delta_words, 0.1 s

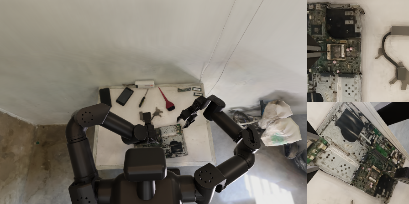R 166 1154 322, -43 82 -38, -66 0 75, 44. L -27 1136 226, 4 100 7, 99 -5 15, 4. Camera 1247, -1 92 38, 100 1 0

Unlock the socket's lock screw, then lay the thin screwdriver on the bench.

R right 0 tipaway 0 open 1 L down 2 near 1 tipaway 0 close 4
